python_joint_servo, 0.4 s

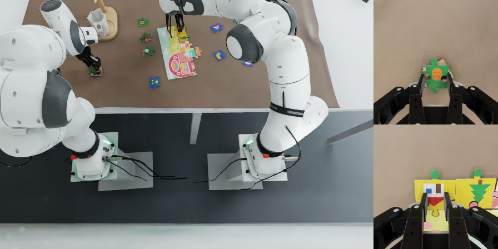R joints 34 40 -2 -80 1 120 111, 607 -2 14, 2 -1 -100, -98 -21 -1, 25. L joints 28 -31 -36 -161 -25 134 44, 350 404 36, 0 0 -100, -46 -89 0, 43. Camera -250 -27 913, 33 -1 -94, 0 -100 1
right.servo_j([0.598, 0.698, -0.031, -1.393, 0.010, 2.091, 1.944])
right.gripper.move(0.025)
left.servo_j([0.494, -0.533, -0.628, -2.817, -0.430, 2.340, 0.776])
left.gripper.move(0.043)

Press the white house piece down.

right.servo_j([0.591, 0.691, -0.025, -1.389, 0.021, 2.071, 1.935])
right.gripper.move(0.026)
left.servo_j([0.467, -0.548, -0.636, -2.817, -0.453, 2.344, 0.737])
left.gripper.move(0.033)
